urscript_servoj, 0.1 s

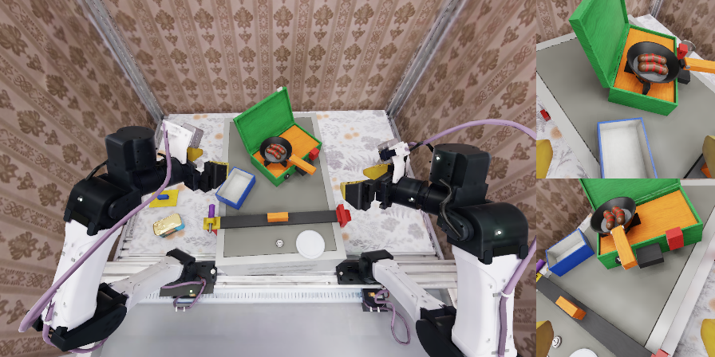R joints 7 49 88 -77 -35 -1, 153 -187 383, 56 65 -51, 56 -75 -34, 93. L joints -29 56 88 -63 16 -4, 208 156 392, 63 -60 -50, -59 -78 21, 93. Camera -108 3 845, 50 3 -87, 0 -100 -3
servoj([0.1163, 0.8583, 1.5422, -1.3422, -0.6031, -0.0098]) # right
rq_move(0) # right
servoj([-0.5043, 0.9732, 1.5419, -1.0955, 0.2736, -0.0782]) # left
rq_move(0) # left

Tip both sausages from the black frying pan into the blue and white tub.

servoj([0.1182, 0.8574, 1.5413, -1.3409, -0.6033, -0.0086]) # right
rq_move(2) # right
servoj([-0.4883, 0.9772, 1.5462, -1.1081, 0.2845, -0.0671]) # left
